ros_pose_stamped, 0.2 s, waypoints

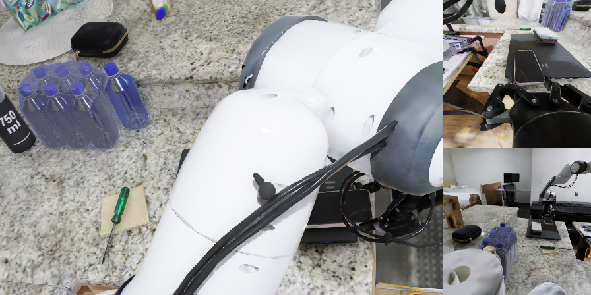R 421 -220 19, 5 88 -46, 100 -6 0, 76. Camera -144 -184 789, 69 21 -69, 6 -97 -24
pose: {position: {x: 0.4209, y: -0.2198, z: 0.0188}, orientation: {x: -0.623, y: -0.585, z: -0.377, w: 0.356}}
gripper: {position: 0.0755}

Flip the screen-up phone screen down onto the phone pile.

pose: {position: {x: 0.4233, y: -0.2138, z: 0.0600}, orientation: {x: -0.618, y: -0.592, z: -0.381, w: 0.351}}
gripper: {position: 0.0355}
